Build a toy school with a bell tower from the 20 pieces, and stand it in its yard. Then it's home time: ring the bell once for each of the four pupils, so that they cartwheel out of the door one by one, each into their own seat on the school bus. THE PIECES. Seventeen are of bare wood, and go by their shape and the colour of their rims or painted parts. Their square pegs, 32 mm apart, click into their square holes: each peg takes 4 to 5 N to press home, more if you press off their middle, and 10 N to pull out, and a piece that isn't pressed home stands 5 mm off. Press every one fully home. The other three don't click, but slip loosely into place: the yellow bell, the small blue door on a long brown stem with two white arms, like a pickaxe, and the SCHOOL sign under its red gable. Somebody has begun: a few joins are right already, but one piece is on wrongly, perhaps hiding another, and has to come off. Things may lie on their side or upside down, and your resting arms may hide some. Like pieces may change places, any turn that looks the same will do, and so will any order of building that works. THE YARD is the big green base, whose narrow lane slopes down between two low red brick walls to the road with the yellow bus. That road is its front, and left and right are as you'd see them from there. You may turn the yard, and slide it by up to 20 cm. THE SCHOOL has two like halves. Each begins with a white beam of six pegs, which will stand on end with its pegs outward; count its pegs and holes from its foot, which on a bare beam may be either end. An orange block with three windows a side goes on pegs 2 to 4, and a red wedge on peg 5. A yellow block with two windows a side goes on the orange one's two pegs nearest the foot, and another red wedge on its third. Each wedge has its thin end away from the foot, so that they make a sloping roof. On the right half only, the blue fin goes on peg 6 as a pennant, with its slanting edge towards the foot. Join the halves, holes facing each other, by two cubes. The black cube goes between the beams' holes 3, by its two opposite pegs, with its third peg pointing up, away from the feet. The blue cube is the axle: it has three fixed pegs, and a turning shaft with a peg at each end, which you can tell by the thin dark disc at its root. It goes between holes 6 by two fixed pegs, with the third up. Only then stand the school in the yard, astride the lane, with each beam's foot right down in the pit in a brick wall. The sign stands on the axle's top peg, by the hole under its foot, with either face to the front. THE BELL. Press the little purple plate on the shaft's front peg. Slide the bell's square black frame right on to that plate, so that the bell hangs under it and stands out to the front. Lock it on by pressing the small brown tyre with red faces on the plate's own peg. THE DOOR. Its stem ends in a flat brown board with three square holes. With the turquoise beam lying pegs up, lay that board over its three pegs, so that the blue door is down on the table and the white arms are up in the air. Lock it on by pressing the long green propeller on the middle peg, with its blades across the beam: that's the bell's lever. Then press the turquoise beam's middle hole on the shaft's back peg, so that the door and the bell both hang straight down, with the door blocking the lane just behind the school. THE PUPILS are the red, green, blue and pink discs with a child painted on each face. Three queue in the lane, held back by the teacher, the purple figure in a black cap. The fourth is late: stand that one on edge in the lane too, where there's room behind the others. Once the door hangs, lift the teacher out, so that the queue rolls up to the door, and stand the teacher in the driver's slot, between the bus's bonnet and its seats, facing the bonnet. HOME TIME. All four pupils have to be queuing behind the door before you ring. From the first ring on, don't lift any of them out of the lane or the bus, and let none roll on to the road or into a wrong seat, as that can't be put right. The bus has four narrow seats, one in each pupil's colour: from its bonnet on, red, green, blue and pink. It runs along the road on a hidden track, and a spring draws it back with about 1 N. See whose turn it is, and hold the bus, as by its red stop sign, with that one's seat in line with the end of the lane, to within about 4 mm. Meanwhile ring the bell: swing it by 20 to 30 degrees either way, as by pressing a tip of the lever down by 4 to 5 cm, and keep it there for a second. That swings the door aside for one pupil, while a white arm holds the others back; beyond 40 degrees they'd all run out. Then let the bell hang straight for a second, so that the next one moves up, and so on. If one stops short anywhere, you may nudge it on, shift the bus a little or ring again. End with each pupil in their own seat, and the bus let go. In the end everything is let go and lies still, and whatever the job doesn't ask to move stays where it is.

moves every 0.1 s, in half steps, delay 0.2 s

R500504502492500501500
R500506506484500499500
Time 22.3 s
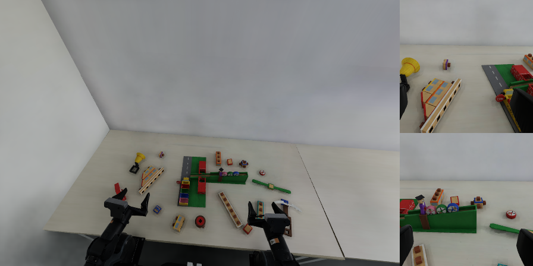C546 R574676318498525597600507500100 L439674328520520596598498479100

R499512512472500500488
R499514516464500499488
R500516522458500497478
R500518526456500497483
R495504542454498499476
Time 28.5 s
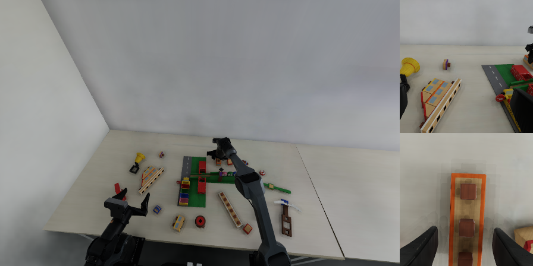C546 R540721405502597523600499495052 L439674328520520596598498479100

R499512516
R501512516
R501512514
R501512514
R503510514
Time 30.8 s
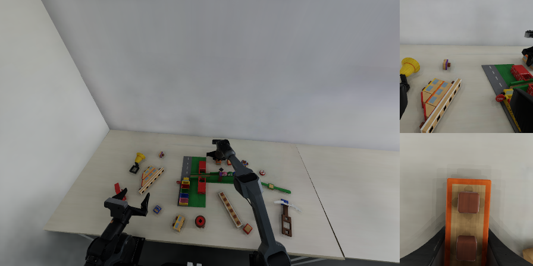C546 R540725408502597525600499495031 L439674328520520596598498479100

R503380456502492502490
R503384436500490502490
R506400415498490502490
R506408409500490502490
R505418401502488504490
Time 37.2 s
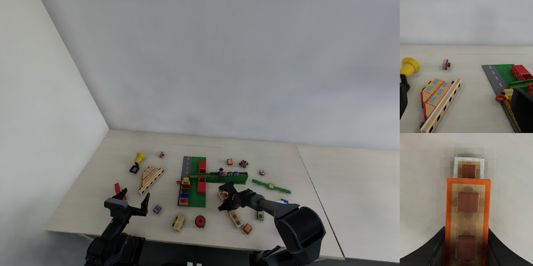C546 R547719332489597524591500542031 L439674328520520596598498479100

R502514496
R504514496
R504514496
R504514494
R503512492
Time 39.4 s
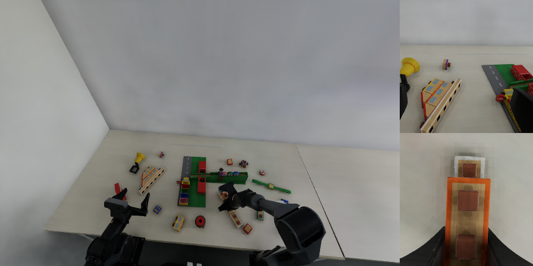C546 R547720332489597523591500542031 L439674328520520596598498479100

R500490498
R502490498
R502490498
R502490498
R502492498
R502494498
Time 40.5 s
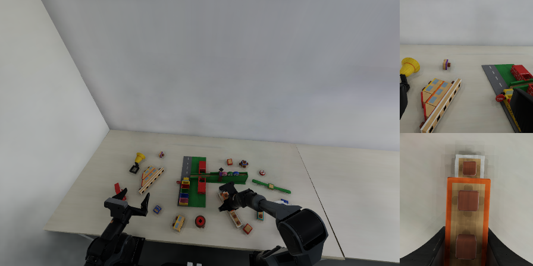C546 R547718331489597523591500542031 L439674328520520596598498479100

R498500504
R496500506
R497502510500498502490
R495502510
R496504506
R498506504
R500506504
R500504504
R500504504
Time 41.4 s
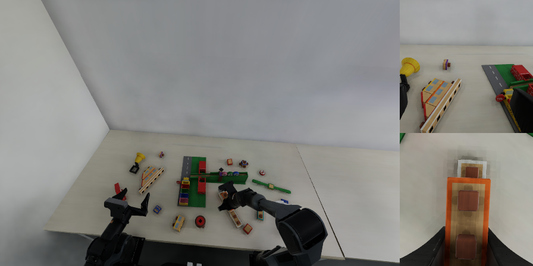C546 R546718332488597523590500544031 L439674328520520596598498479100

R500502504
hold
hold
hold
hold
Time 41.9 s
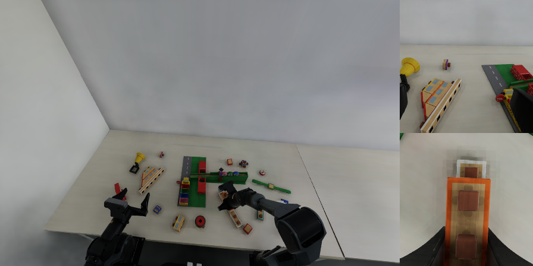C546 R546719332488597522590501543031 L439674328520520596598498479100

R500504500
R500506502
R500506502
R500506502
R500506500
R502508500
R502508498
R502510498
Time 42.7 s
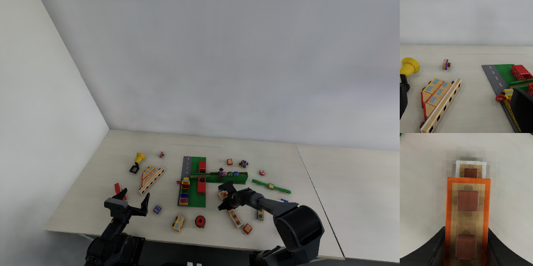C546 R546719333488597523590501543031 L439674328520520596598498479100

R502512494
R503514492
R503512492
R503512492
R503512490
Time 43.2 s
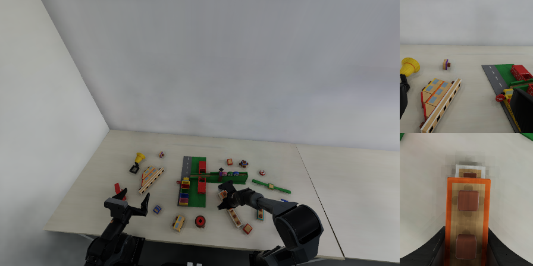C546 R546720334488596524590501544031 L439674328520520596598498479100

R505512490
R503512490
R503512490
R505512490
R505512490
R505512490
R505512490
R505512490
R505512490
R505512490
R505506490
R505498490
R505494490
R505488488
R505488490
R503490492
R502490498
R502490500
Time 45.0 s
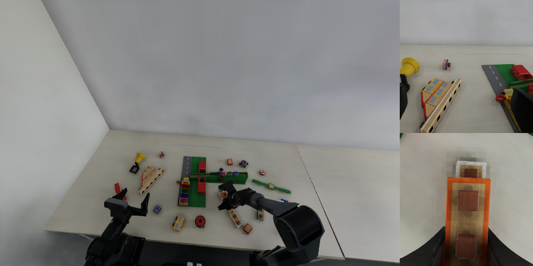C546 R546719333488597522590501543031 L439674328520520596598498479100

R500490500
R500490500
R500492500
R500494500
hold
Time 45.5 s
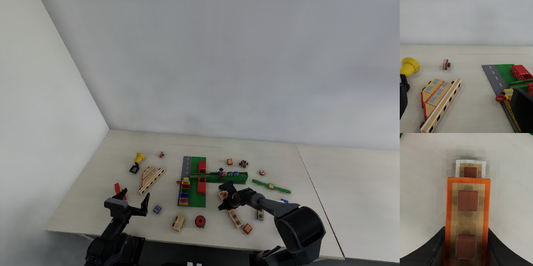C546 R547718332488597522590501543031 L439674328520520596598498479100

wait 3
R500504502
R498506502
R500508502
R500510502
R500512502
R500512502
R498512502
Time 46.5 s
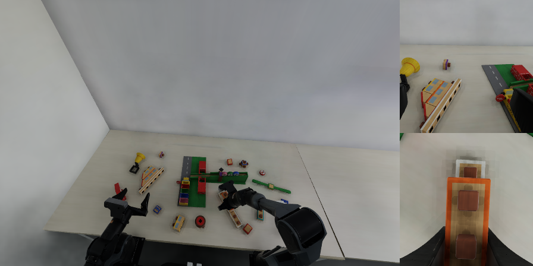C546 R547718333488597522590501543031 L439674328520520596598498479100

R500514500
R500516500
R500516498
R500516496
R502516496
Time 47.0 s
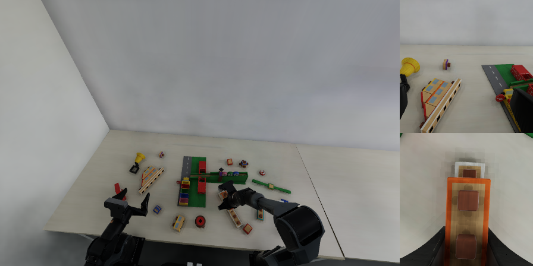C546 R546719333488597523590501543031 L439674328520520596598498479100

R502516494
R502514494
R501514492
R503514492
R503514492
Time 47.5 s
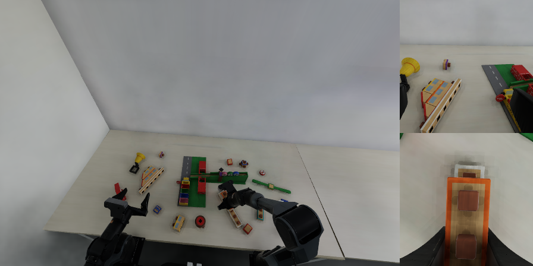C546 R546720334488596524590500544031 L439674328520520596598498479100

R503514490
R503512492
R503512492
R503512492
R503512492
R503512492
R503512492
R503512492
R503512492
R503506492
R503498492
R503492492
R503488492
R503488492
R502488496
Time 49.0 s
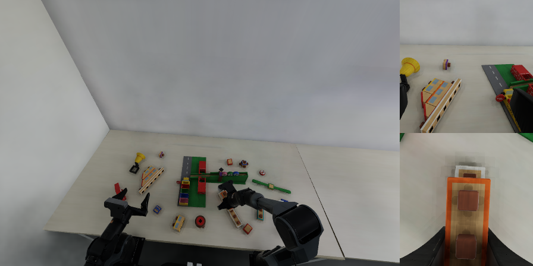C546 R546720334488596524590501543031 L439674328520520596598498479100

R502490498
R500490500
R500490502
R500490502
R500490502
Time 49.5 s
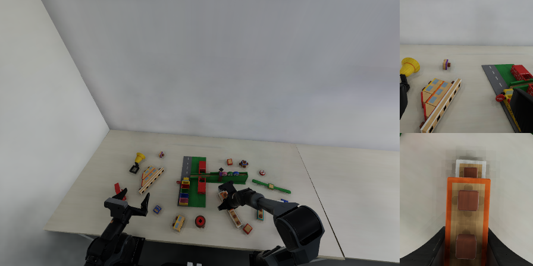C546 R546719332488597522590501543031 L439674328520520596598498479100

R498492504
R498496504
R498496504
R498498504
hold
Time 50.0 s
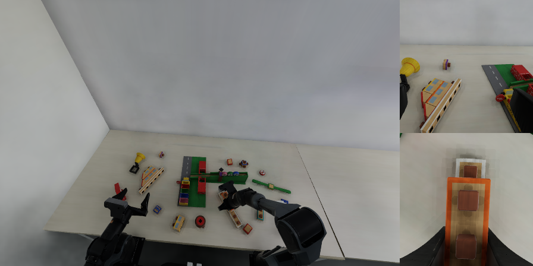C546 R547718332488597522590501543031 L439674328520520596598498479100

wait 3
R500504500
R500506500
R500508498
R500510500
R500510500
R500512498
R500512498
R500514498
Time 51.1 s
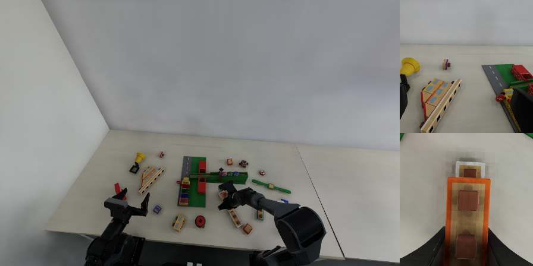C546 R546718333488597523590501543031 L439674328520520596598498479100

R502514496
R502514496
R502516494
R502516494
R502514494
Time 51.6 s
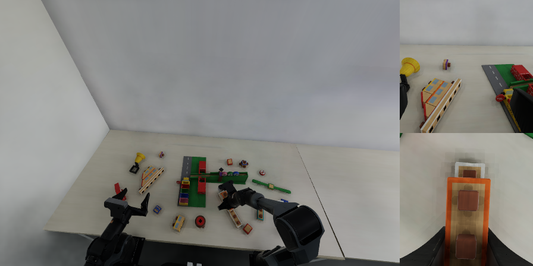C546 R546719333488597523590500544031 L439674328520520596598498479100

R501514492
R503514492
R503512490
R503512490
R503512492
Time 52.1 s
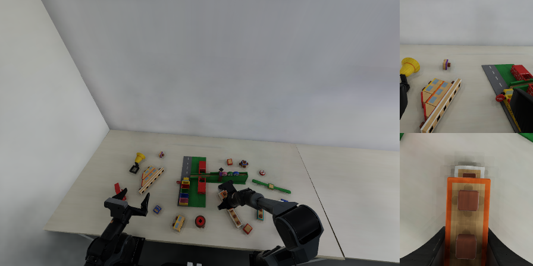C546 R546720334488596524590500544031 L439674328520520596598498479100

R503512492
R503512490
R503512490
R503510492
R503510492
R503512492
R503510492
R503504492
R503498492
R503492492
R503486490
R503486492
R502488496
R500490502
R500488504
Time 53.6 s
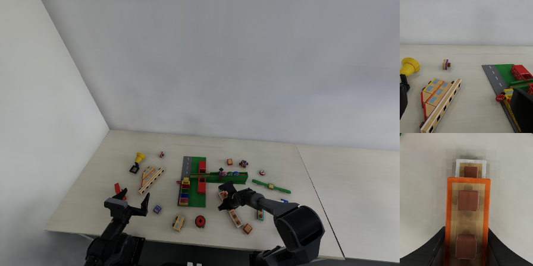C546 R547719332488597522590501543031 L439674328520520596598498479100

R500488502
R500490502
R498490504
R498494504
R498494504
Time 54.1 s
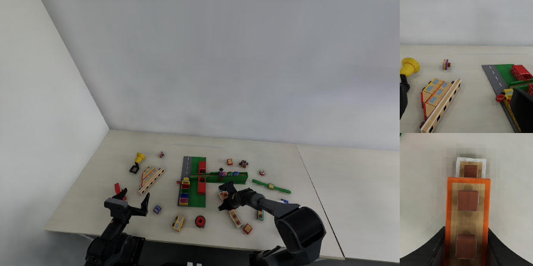C546 R547719332488597522590501543031 L439674328520520596598498479100

R498496504
R498498504
hold
hold
hold
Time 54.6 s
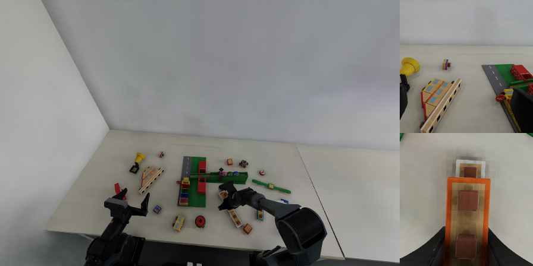C546 R547718333488597523590501543031 L439674328520520596598498479100

hold
R502502498
R504502496502500502490
R504504494
R505504492
R505504492504502502490
R505504492506502502490
R504504496504502502490
hold
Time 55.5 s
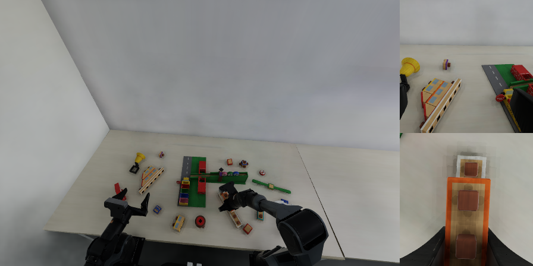C546 R547718331488596524590501544031 L439674328520520596598498479100

hold
hold
R502504500
R502508498
R502508498
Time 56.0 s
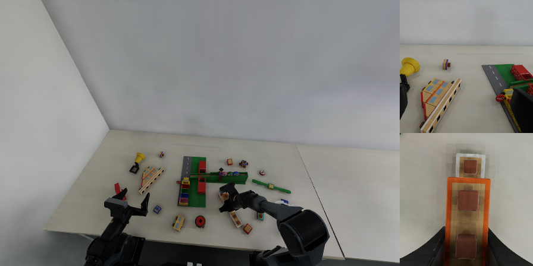C546 R547719331488596524590500544031 L439674328520520596598498479100

R502508500
R502510500
R502512498
R502514496
R502514496
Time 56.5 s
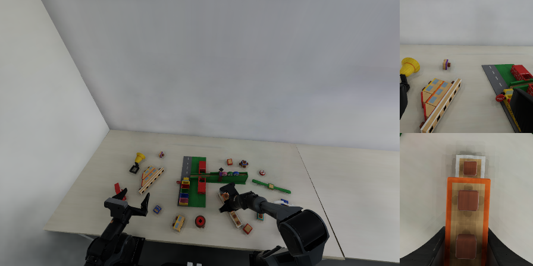C546 R547719331487596526590501544031 L439674328520520596598498479100

R502514496
R504516496
R504516494
R503516492
R505516492
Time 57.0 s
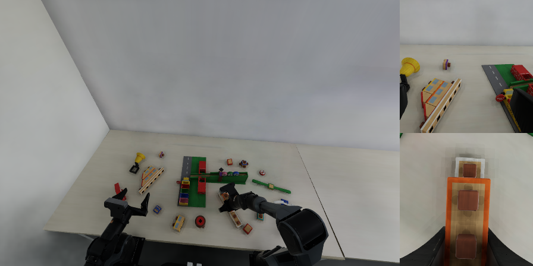C546 R547719332486595527590501544031 L439674328520520596598498479100

R505516492
R505516492
R505516492
R505516492
R505516492
R505514492
R505514492
R505514492
R505514492
R505514492
R505508490
R505502492
R505496490
R505490490
R505490492
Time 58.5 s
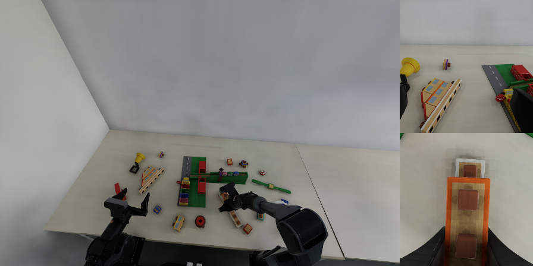C546 R547719332486595527590501543031 L439674328520520596598498479100

R502490496
R502492500
R502492502
R502492502
R502492502
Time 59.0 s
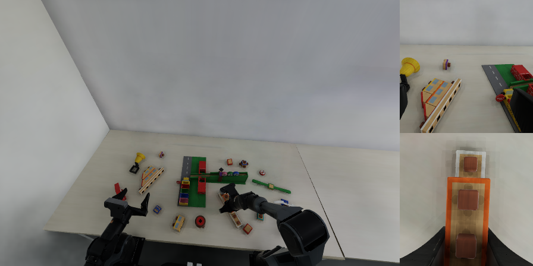C546 R548719330487596525590501543031 L439674328520520596598498479100

R500494502
R500496502
hold
hold
hold
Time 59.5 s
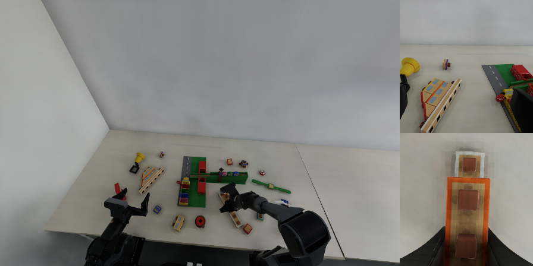C546 R548718330487596525590501543031 L439674328520520596598498479100

hold
R498502502504502498490
R498504502506502496490
R498504502506502496490
R496502500
R496504498
R496504498
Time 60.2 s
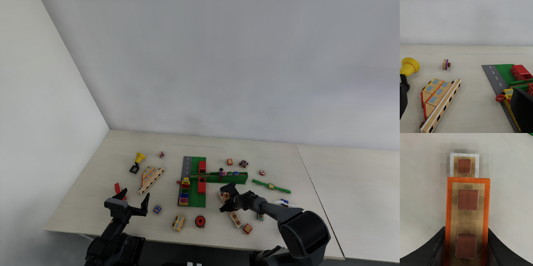C546 R549718331491596527591497541031 L439674328520520596598498479100

R496504498
R496504498
R498504498
hold
hold
